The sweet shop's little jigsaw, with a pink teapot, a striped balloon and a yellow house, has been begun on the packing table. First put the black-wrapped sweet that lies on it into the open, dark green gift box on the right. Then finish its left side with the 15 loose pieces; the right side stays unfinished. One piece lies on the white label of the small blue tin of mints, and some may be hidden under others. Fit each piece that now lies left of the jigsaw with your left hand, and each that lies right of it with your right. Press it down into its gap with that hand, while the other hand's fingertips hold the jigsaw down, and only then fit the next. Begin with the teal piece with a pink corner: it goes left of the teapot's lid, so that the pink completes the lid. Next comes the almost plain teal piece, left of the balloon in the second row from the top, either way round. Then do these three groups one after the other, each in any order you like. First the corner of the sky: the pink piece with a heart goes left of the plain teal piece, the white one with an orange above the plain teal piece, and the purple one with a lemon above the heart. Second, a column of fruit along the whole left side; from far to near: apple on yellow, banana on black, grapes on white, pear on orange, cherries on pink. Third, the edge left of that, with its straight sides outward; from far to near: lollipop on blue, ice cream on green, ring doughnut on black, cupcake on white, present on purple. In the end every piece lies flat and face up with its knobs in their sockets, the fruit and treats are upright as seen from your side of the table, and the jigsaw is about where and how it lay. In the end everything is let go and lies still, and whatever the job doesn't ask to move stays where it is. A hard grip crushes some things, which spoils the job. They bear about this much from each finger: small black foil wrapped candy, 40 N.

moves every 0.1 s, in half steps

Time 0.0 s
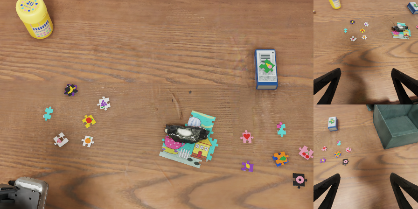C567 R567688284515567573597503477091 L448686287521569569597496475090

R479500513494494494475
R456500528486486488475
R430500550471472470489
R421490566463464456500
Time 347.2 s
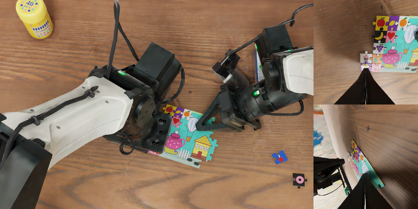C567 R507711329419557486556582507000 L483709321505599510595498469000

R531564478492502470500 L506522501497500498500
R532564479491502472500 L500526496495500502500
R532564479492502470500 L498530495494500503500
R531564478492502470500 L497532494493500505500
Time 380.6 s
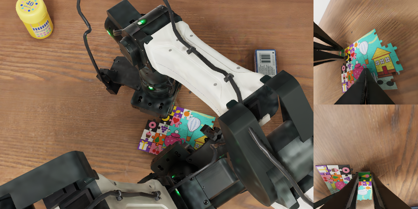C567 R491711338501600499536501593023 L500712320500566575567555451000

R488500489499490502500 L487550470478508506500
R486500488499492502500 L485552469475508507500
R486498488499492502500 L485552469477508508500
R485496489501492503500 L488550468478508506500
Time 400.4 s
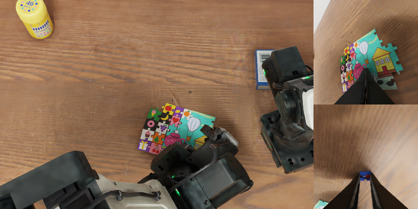C567 R543712314499600499533499406018 L500712320500566575567555451000

R501508494 L488550468476508505500
R501508494 L488550468476508505500
R500496500500500500500 L487550470476508505500
R498486508506500501500 L487550470476508505500
R495476513510500503500 L488550468478508506500
R496466516514500503500 L488550468476508505500
R486452524512488502500 L487550470476508505500
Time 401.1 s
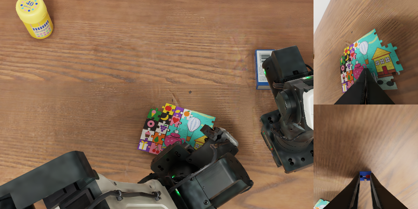C567 R543712314499600500534500406018 L500712320500566575567555451000

R477440533512476502500 L488550468476508505500
R452446560511444501500 L488550468476508505500
R429452589513416501500 L487550470476508505500
R413470598512394500500 L488550468476508505500
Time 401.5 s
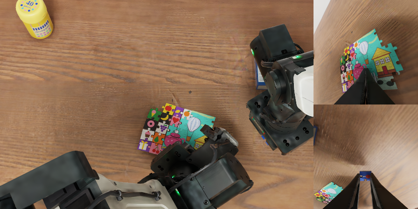C567 R537706323498600502557503418018 L500712320500566575567555451000

R412486590506384497500 L488550468476508505500
R414486587505380496500 L487550470476508505500
R412484586506378497500 L488550468476508505500
R410482573508376498500 L488550468476508505500
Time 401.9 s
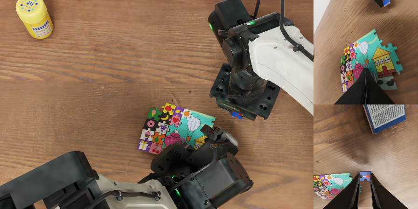C567 R524706335499600500593501463018 L500712320500566575567555451000

R409484563508374498500 L488550468476508505500
R407484546506374497500 L488550468476508505500
R408486537505374498500 L488550468476508505500
R408486521505376498500 L487550470476508505500
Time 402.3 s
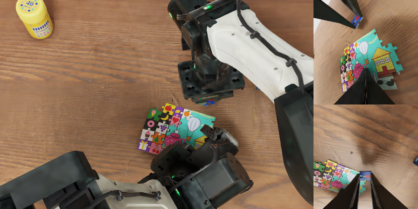C567 R511706340499600499597501524018 L500712320500566575567555451000

R407484514507376499500 L487550470476508505500
R406484504506376501500 L488550468476508505500
R405486501506376501500 L488550468476508505500
R413492504504386500500 L488550468476508505500
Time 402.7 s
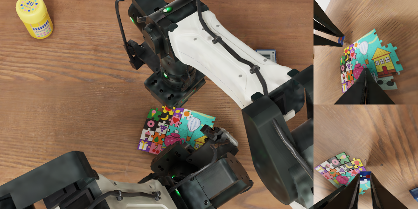C567 R497706340500600498566501575018 L500712320500566575567555451000

R423496507504396500500 L487550470476508505500
R444508510505424503500 L487550470476508505500
R461516508505448503500 L488550468476508505500
R475512507503472502500 L488550468476508505500
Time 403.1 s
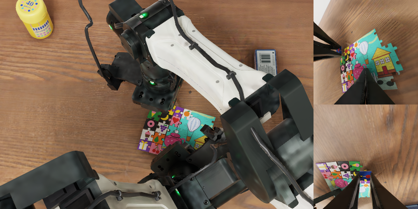C567 R491710339501600497535502594018 L500712320500566575567555451000

R479508504503484502500 L488550468476508505500
R481502505503490502500 L487550470476508505500
R481500505503494502500 L487550470476508505500
R482502504 L488550468476508505500
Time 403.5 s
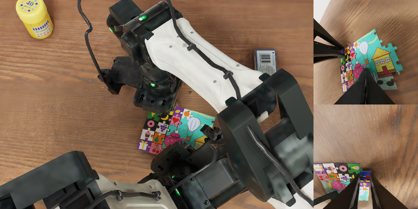C567 R492712339502600496531503595018 L500712320500566575567555451000

R482502504 L488550468476508505500
R481496505 L488550468476508505500
R480494503 L488550468476508505500
R480494503 L487550470476508505500
R482494504 L488550468476508505500
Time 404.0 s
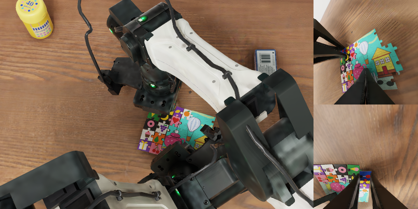C567 R491712339502600497531503595018 L500712320500566575567555451000

R482494504 L488550468476508505500
R485494503 L488550468476508505500
R488494505 L488550468476508505500
R493496505 L487550470476508505500
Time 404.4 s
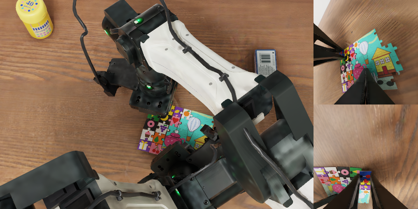C567 R489712339501600498530502595018 L500712320500566575567555451000

R497496505 L487550470476508505500
L488550468476508505500
L486550467476508505500
L487550470476508505500
R501502503501510498500 L487550470476508505500
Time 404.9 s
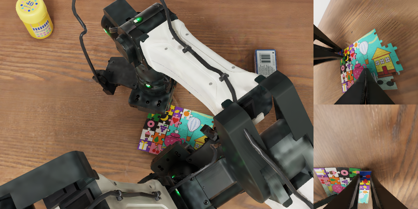C567 R489711340501600498530501595018 L500712320500566575567555451000

R501504503501522498500 L488550468476508505500
R501504503501520498500 L488550468476508505500
R502504501500516500500 L487550470476508505500
R500502500500510500500 L487550470476508505500
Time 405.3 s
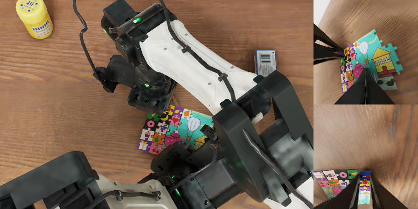C567 R489712340501600499535501594018 L500712320500566575567555451000

R500500500500508500500 L488550468476508505500
R501500498500506500500 L488550468476508505500
L488550468476508505500
L488550468476508505500
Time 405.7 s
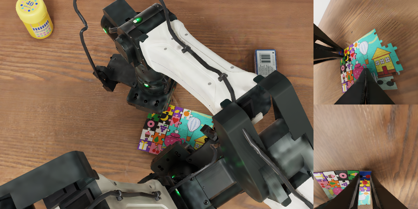C567 R489712340501600499537501593018 L500712320500566575567555451000

L487550470476508505500
L488550468476508505500
R501500498500500500514 L488550468476508505500
R501500498498500499512 L488550468476508505500
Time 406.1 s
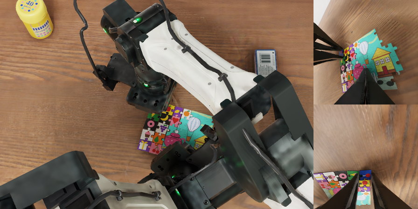C567 R489712340501600499538501592027 L500712320500566575567555451000

R502500497498500499507 L487550470476508505500
L487550470476508505500
L488550468476508505500
L488550468476508505500
R499492502502500501500 L488550468476508505500
R498484503 L488550468476508505500
R498480503503500502500 L487550470476508505500
R496474507505500503500 L488550468476508505500
R490474517512500507500 L488550468476508505500
R485472531518498508500 L488550468476508505500
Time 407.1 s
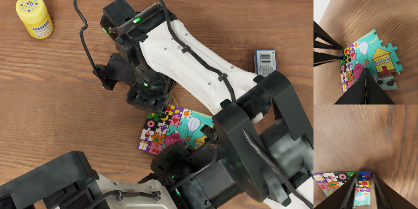C567 R488712342500600501538499592030 L500712320500566575567555451000

R490472522515498506500 L487550470476508505500
R498472508510498503500 L487550470476508505500
R500472504507498504500 L488550468476508505500
R501472503505498503500 L488550468476508505500
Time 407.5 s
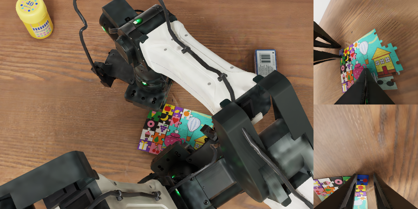C567 R487713343499600504538497592030 L500712320500566575567555451000

R499468502505498503500 L488550468476508505500
R499468502505498503500 L487550470476508505500
R499470502505498503500 L487550470476508505500
R498478503 L488550468476508505500
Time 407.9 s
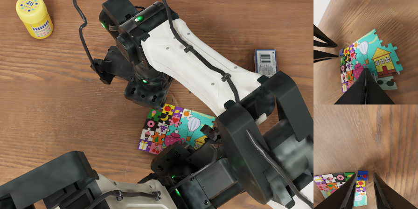C567 R487709344498600506538496592030 L500712320500566575567555451000

R499490502 L488550468476508505500
L488550468476508505500
R501504498 L487550470476508505500
R501504498 L487550470476508505500
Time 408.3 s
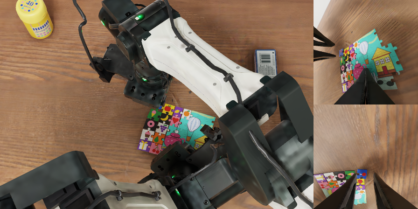C567 R487708344497600506538495592030 L500712320500566575567555451000

R501504498 L488550468476508505500
L488550468476508505500
L487550470476508505500
R502502497 L488550468476508505500
R506500494 L488550468476508505500
R505498496500500500469 L488550468476508505500
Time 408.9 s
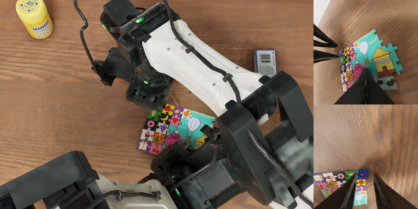C567 R488710343498600505537496593019 L500712320500566575567555451000

R500490500502500501469 L488550468476508505500
R498488503502500501491 L487550470476508505500
R498490503 L487550470476508505500
R498490503 L488550468476508505500
R498490503 L488550468476508505500
R498490503 L488550468476508505500
R497490505 L488550468476508505500
R497490505 L487550470476508505500
R497490505 L487550470476508505500
R497490505 L488550468476508505500
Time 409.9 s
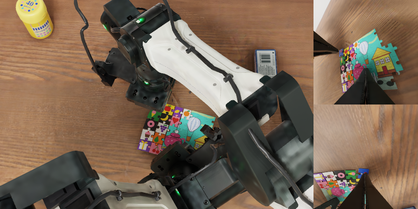C567 R488709343498600506537496593000 L500712320500566575567555451000

R497492505 L488550468476508505500
R498496503 L488550468476508505500
L487550470476508505500
L488550468476508505500
L488550468476508505500
R501504498 L488550468476508505500
R501506498 L488550468476508505500
R502510497498500499500 L488550468476508505500
R503514495 L487550470476508505500
R506520494495500497500 L487550470476508505500
R507524492493500496500 L488550468476508505500
R505530491493500496500 L488550468476508505500
R504534493493500496500 L488550468476508505500
R505538491493502496500 L488550468476508505500
R505540491491502495500 L488550468476508505500
R508540491492502493500 L487550470476508505500
R507540492491502495500 L487550470476508505500
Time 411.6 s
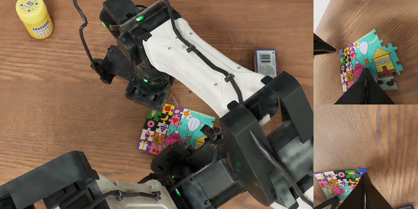C567 R488708343497600507537495593000 L500712320500566575567555451000

R507542492491500495500 L488550468476508505500
R505542491491500495500 L488550468476508505500
R506544490491502495500 L488550468476508505500
R506540490491500495500 L488550468476508505500
R505530491495500497500 L488550468476508505500
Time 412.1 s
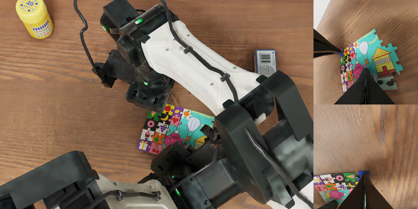C567 R488712343499600504537496593000 L500712320500566575567555451000

R503516495 L487550470476508505500
R505510496 L488550468476508505500
R506510494 L488550468476508505500
R506510494 L488550468476508505500
R506510494 L488550468476508505500
R506510494 L488550468476508505500
R502508501 L487550470476508505500
R500504509501500498500 L487550470476508505500
R496502519504500498500 L488550468476508505500
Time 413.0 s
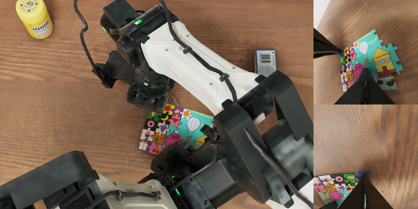C567 R488712343499600504537496593000 L500712320500566575567555451000

R494500527505500498500 L488550468476508505500
R493498528 L488550468476508505500
R493494528 L488550468476508505500
R492492530506500501500 L488550468476508505500
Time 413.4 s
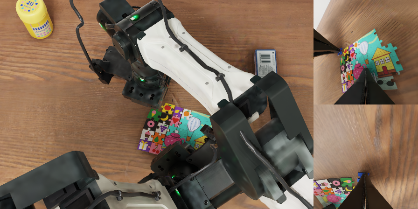C567 R487712345500600505537496593000 L500712320500566575567555451000

R494490531506500501500 L488550468476508505500
R496486528506500501500 L487550470476508505500
R497482526506500501500 L488550468476508505500
R497478521507500504500 L488550468476508505500
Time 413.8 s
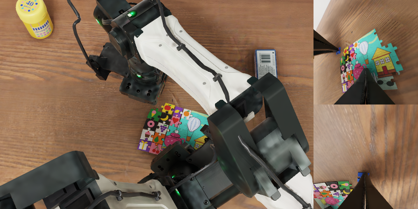C567 R485712347500600505537495593000 L500712320500566575567555451000

R497474521509500505500 L487550470476508505500
R496468519509500505500 L487550470476508505500
R497462517509500505500 L488550468476508505500
R496460519509500505500 L488550468476508505500
R496456519510500506500 L488550468476508505500
R495456520510500506500 L488550468476508505500
R498456520510500506500 L487550470476508505500
R498456520510500506500 L488550468476508505500
R496458519510500506500 L488550468476508505500
R496456519510500506500 L488550468476508505500
R496456519509500505500 L488550468476508505500
R495458518509500505500 L488550468476508505500
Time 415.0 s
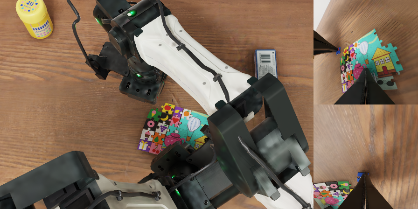C567 R485711348499600506537494593000 L500712320500566575567555451000

R495460518510500506500 L488550468476508505500
R499472511507500504500 L488550468476508505500
R503480506 L487550470476508505500
R503494502 L488550468476508505500
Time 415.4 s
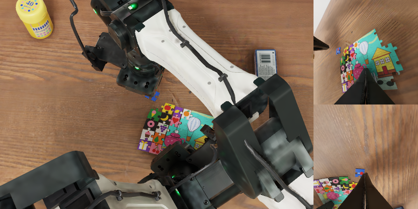C567 R484706350497599510536492593000 L500712320500566575567555451000

R504504500 L488550468476508505500
R504506498 L488550468476508505500
R502506497 L487550470476508505500
R502506497 L488550468476508505500
R502506497 L488550468476508505500
R502506497 L488550468476508505500
R502506497 L488550468476508505500
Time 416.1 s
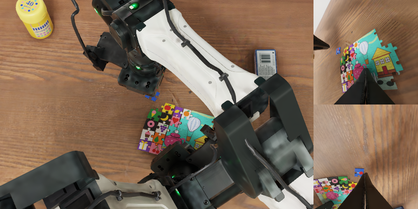C567 R485707350497599510537492593000 L500712320500566575567555451000

R501504498 L488550468476508505500
L488550468476508505500
L488550468476508505500
L487550470476508505500
R504474500498506499500 L488550468476508505500
R507450499497510501500 L488550468476508505500
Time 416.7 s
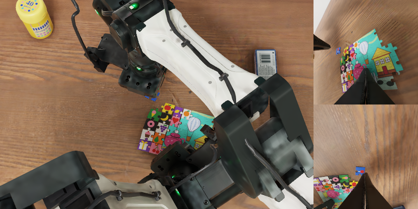C567 R486705348498600508537493593000 L500712320500566575567555451000

R534416492500522504500 L488550468476508505500
R562402484502534505500 L488550468476508505500
R599412459497542505500 L488550468476508505500
R614430445495544504500 L488550468476508505500
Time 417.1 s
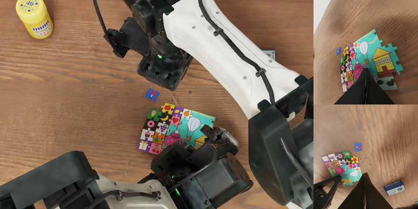C567 R498691344499600508550494586000 L500712320500566575567555451000

R620466430494544503500 L488550468476508505500
R619490420491544504500 L488550468476508505500
R612502407489548503500 L488550468476508505500
R605502403488552505500 L488550468476508505500
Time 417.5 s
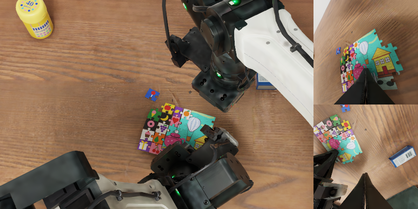C567 R520687331501600505569496573000 L500712320500566575567555451000

R589502392488560505500 L488550468476508505500
R579502384488566505500 L488550468476508505500
R563512393489564503500 L487550470476508505500
R551522409492560502500 L487550470476508505500
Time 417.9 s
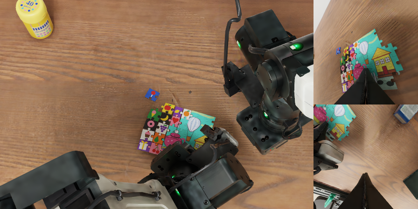C567 R535687312502600501587498549000 L500712320500566575567555451000

R528536442494544503500 L488550468476508505500
R515544465494530503500 L488550468476508505500
R503532483494518503500 L494530478483506502500
R500518488493512501500 L500508488492504498500
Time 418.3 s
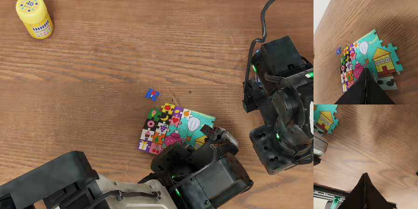C567 R539692306501600500593499537000 L500712320500566575567555451000

R496508495495508502500 L505488498497502494500
R495506497496506502500 L509470508503500490500
R495506497496504502500 L512462507504500489500
R495506497495504502500 L514456508505500487500
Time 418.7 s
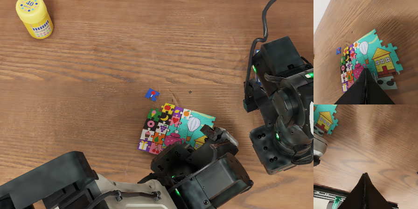C567 R539692306501600500594499535000 L500711320500567575567555450000

R495506497 L514456508505502487500
R497506498 L514456508506500485500
R498506499 L501448519494496485500
R498506499 L489440531485492482500
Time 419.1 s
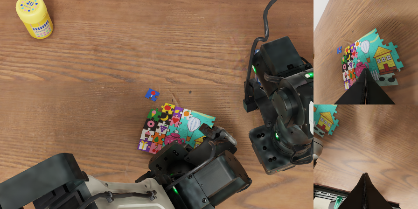C567 R538692306500600499594500534000 L498710319499570572567554449000

R484504507504490505500 L455438559459480470500
R469502515511480509500 L438442582440470459500
R452500519531454518500 L468452590424460455530
R441500515547428522500 L520460587420460455530
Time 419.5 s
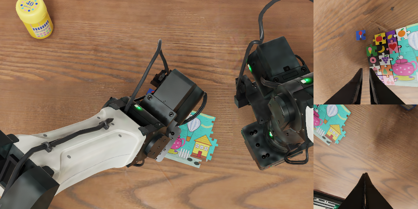C567 R533694311493599510590502543000 L483706330489591539582530452021

R435494509558410519500 L576478577428462457518
R430488511566404514500 L592498561436462464500
R420492512570404505500 L574510540458472472500
R413496511574406498500 L551512527479480477500
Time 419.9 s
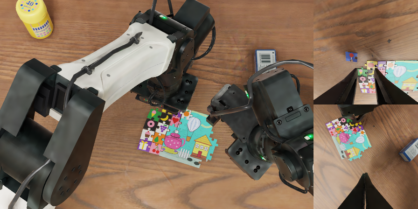C567 R521693317471586542564485575000 L492710338494600503592506462030

R394508516577416490500 L526496515492488482500
R381522520576424483500 L519484515501492487500
R405562510553448479500 L515476518504496489500
R441602499531470474500 L513476517505498491500
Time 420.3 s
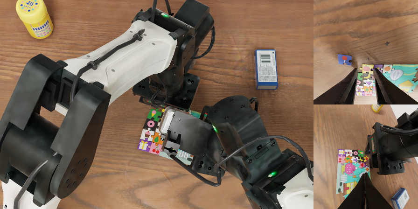C567 R500695323450564559536453581000 L493712338497600499594502465030

R480598491513486477500 L511476518505498491500
R498576487505494482500 L511476518505498491500
R507540492504498489500 L508480514504498493500
R505520491505498491500 L504484509
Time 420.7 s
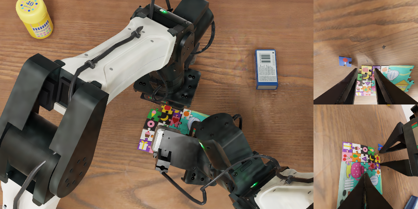C567 R499707322452565559530449581000 L494710339500600500594500466030

R504508493504498493500 L503486506
R502506492504498493500 L502488504
R502506492503498495500 L501490503
R502506492503496495500 L499492502
